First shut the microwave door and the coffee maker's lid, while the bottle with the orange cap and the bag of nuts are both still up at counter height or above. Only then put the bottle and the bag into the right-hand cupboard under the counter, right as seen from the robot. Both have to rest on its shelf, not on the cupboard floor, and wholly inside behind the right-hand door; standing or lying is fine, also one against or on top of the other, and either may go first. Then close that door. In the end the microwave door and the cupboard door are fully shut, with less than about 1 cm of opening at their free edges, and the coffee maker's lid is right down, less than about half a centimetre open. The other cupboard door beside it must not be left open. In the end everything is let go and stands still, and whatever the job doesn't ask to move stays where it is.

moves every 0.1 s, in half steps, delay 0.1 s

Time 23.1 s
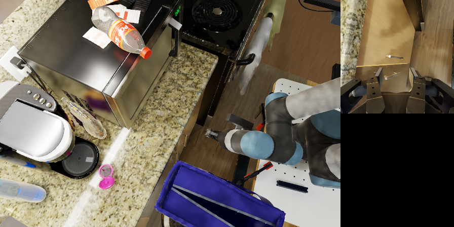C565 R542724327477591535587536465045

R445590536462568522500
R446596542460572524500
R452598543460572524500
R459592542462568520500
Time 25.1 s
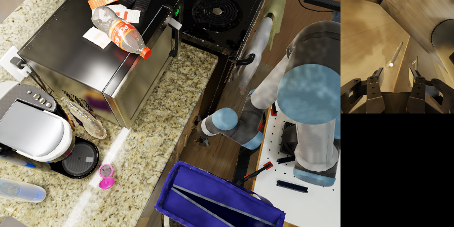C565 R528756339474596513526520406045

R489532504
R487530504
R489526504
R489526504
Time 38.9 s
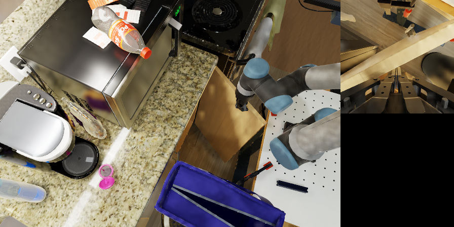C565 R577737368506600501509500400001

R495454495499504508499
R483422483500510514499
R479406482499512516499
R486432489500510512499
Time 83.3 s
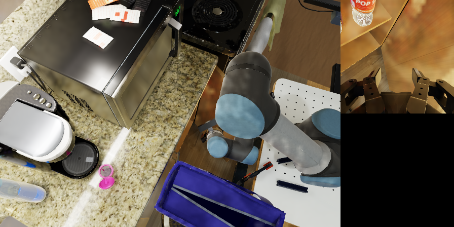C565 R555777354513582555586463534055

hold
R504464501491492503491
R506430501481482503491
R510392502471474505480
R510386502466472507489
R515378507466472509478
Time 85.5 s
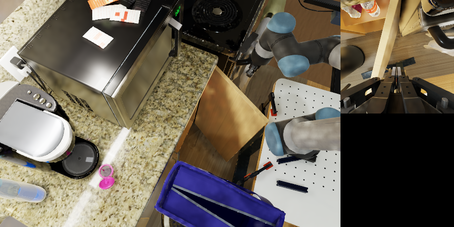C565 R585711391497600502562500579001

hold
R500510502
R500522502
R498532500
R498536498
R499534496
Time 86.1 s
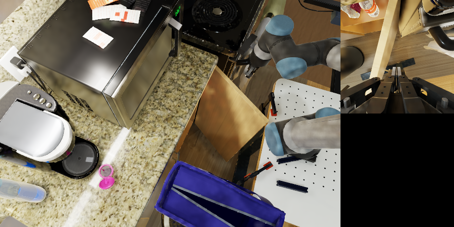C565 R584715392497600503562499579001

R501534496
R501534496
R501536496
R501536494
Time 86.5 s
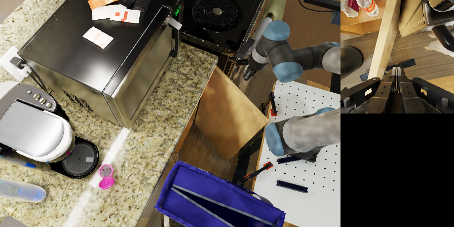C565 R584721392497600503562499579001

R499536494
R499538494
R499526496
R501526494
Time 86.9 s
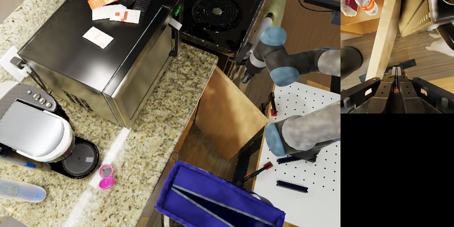C565 R584726392497600503562499579001

R501528494
R499538494
R499536496
R499530496
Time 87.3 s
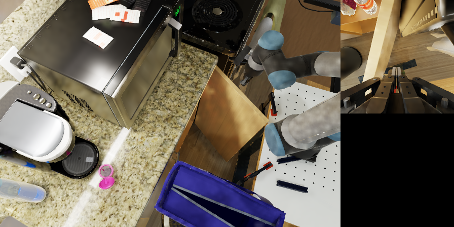C565 R584731392497600503562499579001

R495528491
R492530488
R492524488
R495514491
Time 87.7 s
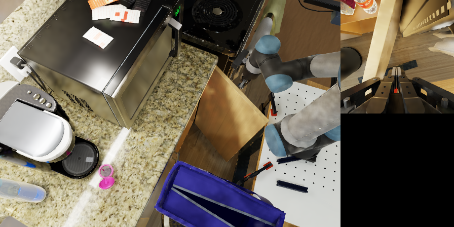C565 R583736391497600503562499579001

R495504491
R494504489
R494504489
R493502491
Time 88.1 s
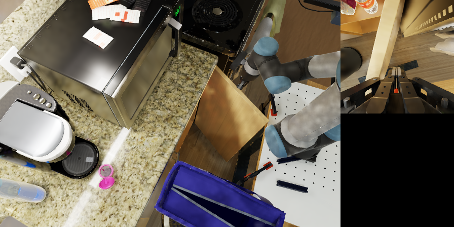C565 R582736390497600503562499579001

R495502491
R493502491
R493502491
R489502490
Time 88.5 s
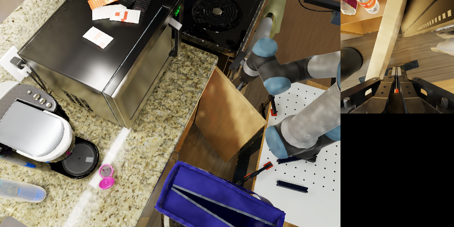C565 R580736389497600503562500579001

R487502490
R486502488
R484500487
R483500481502500502499
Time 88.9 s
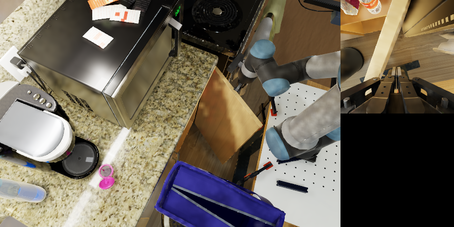C565 R578736387497600503562500579001

R482502477503500505499
R484502475505500507499
R480502476
R477502478
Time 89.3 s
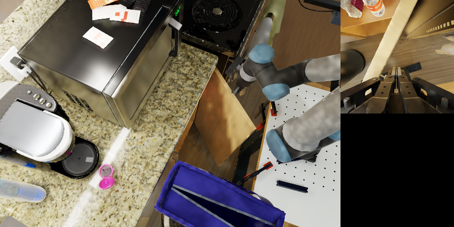C565 R575736383494600505562500578001

R475502480502500502499
R475502482
R473500481
R475502482502500502499
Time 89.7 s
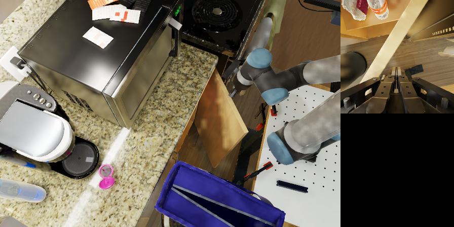C565 R570737380493600506562500578001

R474500484
R474502486501500504499
R472502483
R472502487502498502499
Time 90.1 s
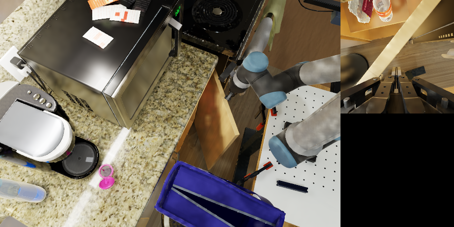C565 R566737377491599507562500578001

R470500487502498502499
R471500489
R471502489503502505499
R469502489507502507499
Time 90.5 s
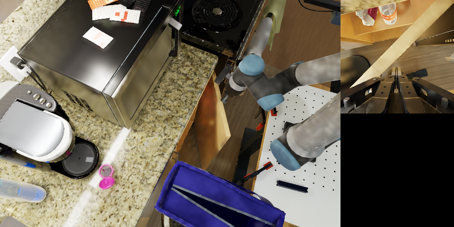C565 R561737375490599508562500579001

R467502489507502509499
R470504485509502510499
R470506483508502512499
R472506483510502512499
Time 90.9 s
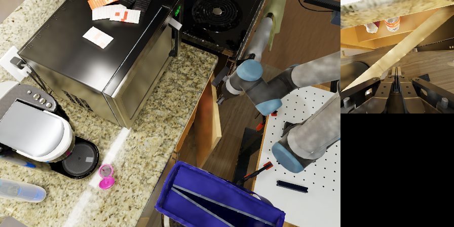C565 R555737373484598514563499578001

R472506485508502512499
R472508485510504512499
R474508484508504512499
R474512486512502514499
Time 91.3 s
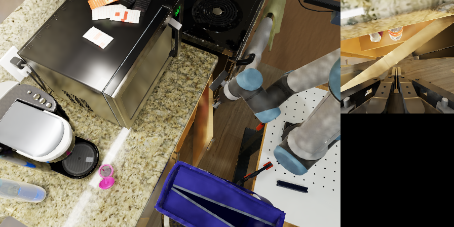C565 R550738371476595521565499576001

R473514489513502516499
R481514491510502514499
R483512491510502514499
R481512493512502514499
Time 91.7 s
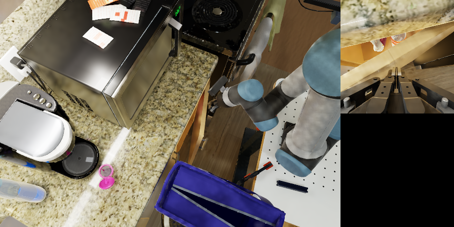C565 R546739370468591528566500575001

R481512493512502512499
R483512493510502512499
R483512495510502512499
R483514495510502514499
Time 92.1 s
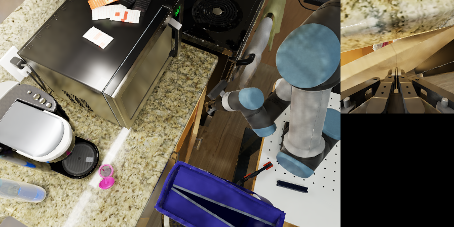C565 R542741370460585535566500575001

R482512497510502512499
R484510499510502512499
R482510499511502510499
R486508500509502508499
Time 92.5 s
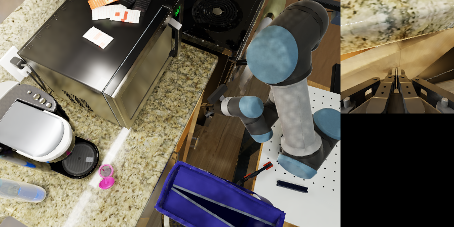C565 R539743370455579541568500574001

R486508502507502507499
R488508502507502507499
R487508504507502509499
R489506502507502507499
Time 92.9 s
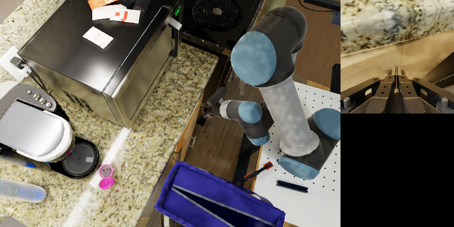C565 R536744370452575546568500573001

R489506502507502507499
R491506503505502505499
R491506503
R493504503504500503499
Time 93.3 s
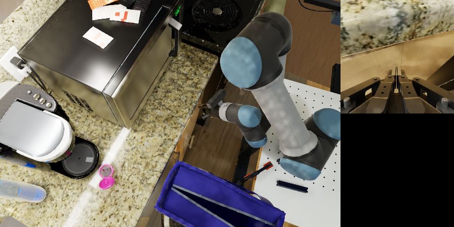C565 R535745371450572548569500572001

R491502503
R493502503504500503499
R492502501
R494504501502502502499
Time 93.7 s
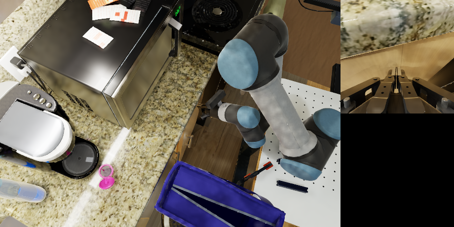C565 R534745371449570550569500572001

R494502501
R493502503502500502499
R494502501
R494502501502500502499
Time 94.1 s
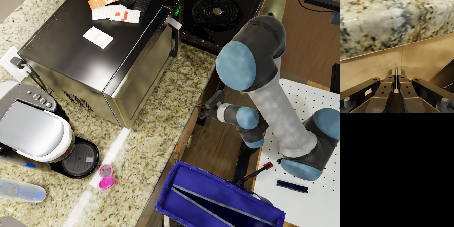C565 R533746371448569550569500572001

R496502501
R493502503
R493502503502500502499
R493502503
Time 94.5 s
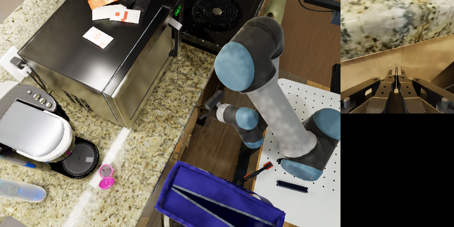C565 R532746371448568551570500572001

R496502501
hold
hold
hold
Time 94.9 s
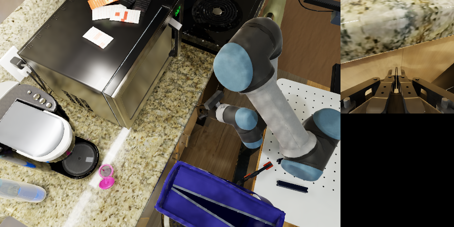C565 R531746372447568551570500572001

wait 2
R498500500
hold
R498500502
hold
R498500502
R498500502
hold
R498498502
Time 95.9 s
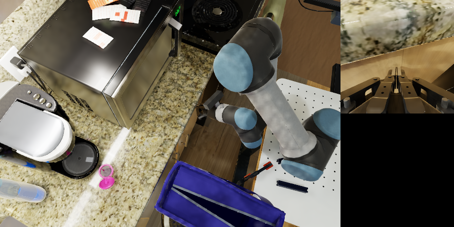C565 R531746372447568551570500572001

R498498502
R496498501
hold
R496500501
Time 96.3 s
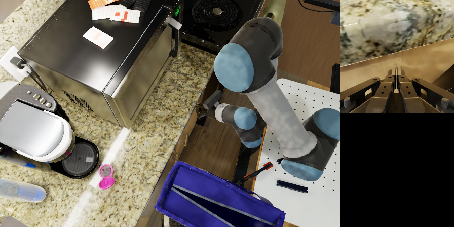C565 R530746372447568551570500572001

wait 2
R498500502
hold
R498500502
R500500500
hold
R502500498
hold
R514486490495498495499
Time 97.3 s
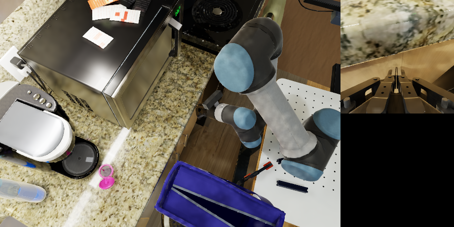C565 R530746372447568551570500572001

R527472482489498490499
R543446471485496483499
R550434466481494479499
R545414463481492479527
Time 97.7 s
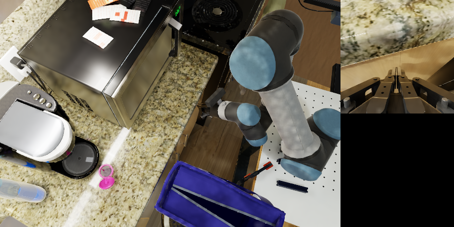C565 R536739368453576544568500573001

R536406467483492481527
R525398470485492483540
R525396472485492483540
R521396473487492484540
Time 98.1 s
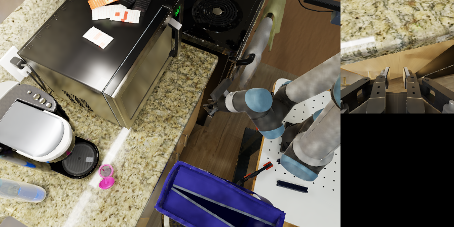C565 R541721362460586533564500577036

R518396475487494484540
R511434486492496488537
R505468495497498495525
R500502500500498500514
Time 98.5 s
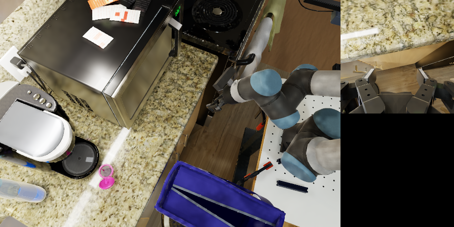C565 R544708359466590527562500578083

hold
hold
hold
hold
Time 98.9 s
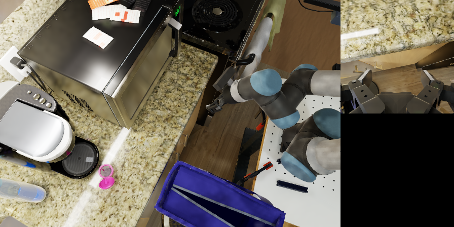C565 R544708360465590527562500579085

hold
hold
hold
hold
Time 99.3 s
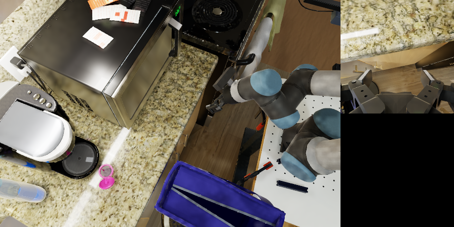C565 R544708359466590527562500579085

hold
hold
hold
hold
